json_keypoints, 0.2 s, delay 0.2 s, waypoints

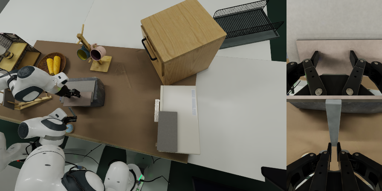R 295 37 88, 32 7 -94, 20 -98 -1, 14. L 431 56 137, 1 -1 -100, 19 -98 2, 71. Camera 255 -583 921, 30 20 -93, 20 -97 -15
{"right": {"points": [256.4, 28.2, 201.3, 291.5, 53.2, 88.1, 298.2, 20.2, 87.8]}, "left": {"points": [429.4, 58.0, 256.9, 439.6, 12.0, 137.6, 422.6, 101.0, 136.2]}}

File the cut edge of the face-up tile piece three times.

{"right": {"points": [251.8, 96.3, 177.5, 304.8, 116.2, 71.3, 308.5, 96.6, 71.3]}, "left": {"points": [429.9, 51.4, 249.1, 439.0, 7.2, 129.2, 421.7, 95.3, 129.0]}}
